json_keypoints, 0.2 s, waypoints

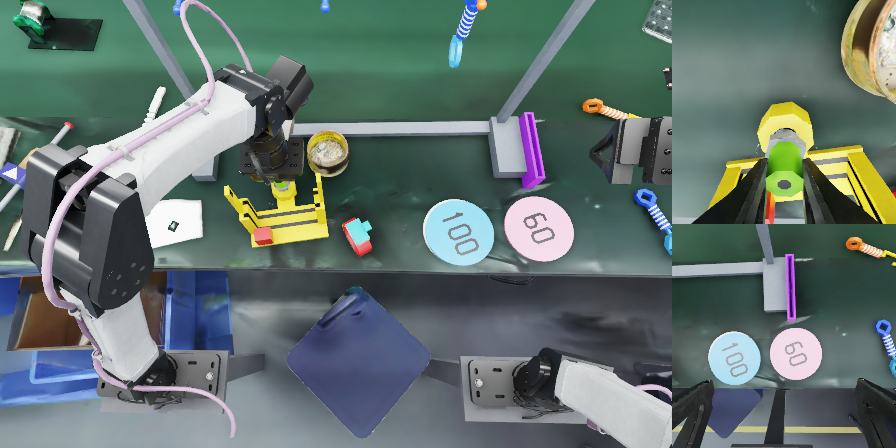R 281 -351 294, 45 3 -89, 0 -100 -3, 90. L 349 123 70, 1 1 -100, 0 -100 -1, 21. Camera 55 3 715, 30 2 -95, 2 -100 -2
{"right": {"points": [227.1, -354.3, 401.3, 281.3, -296.5, 295.8, 281.4, -406.0, 292.8]}, "left": {"points": [347.3, 122.4, 189.7, 349.1, 102.5, 69.6, 349.0, 143.9, 69.8]}}

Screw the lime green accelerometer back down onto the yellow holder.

{"right": {"points": [227.1, -354.2, 401.4, 281.2, -296.4, 296.0, 281.4, -405.9, 292.9]}, "left": {"points": [348.2, 121.7, 184.9, 353.2, 113.5, 64.9, 341.8, 130.0, 65.0]}}
